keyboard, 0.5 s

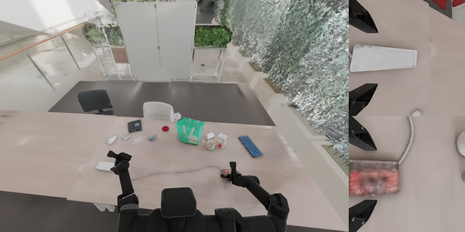R 492 1284 464, 2 91 42, 100 0 -4, 105. L -584 1202 545, -67 73 9, 13 0 99, 108. Camera 1299, -1 71 70, 100 1 0

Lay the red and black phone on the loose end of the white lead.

R> a2 r75 s34 x1
